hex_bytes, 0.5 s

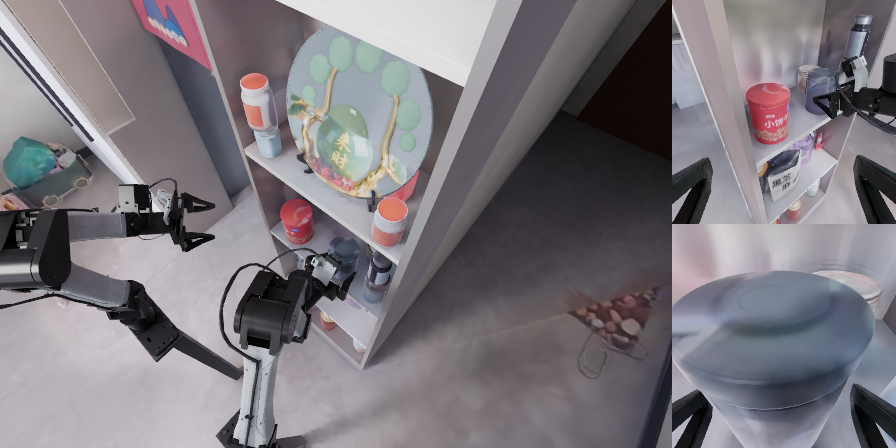R 9 862 403, 60 27 76, 79 0 -62, 97. L -337 736 474, 96 19 19, 19 -1 -98, 98. Camera 921, 0 85 53, 100 0 0

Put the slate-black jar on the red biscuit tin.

83B7F48E980880B8044A1800800800800800800000
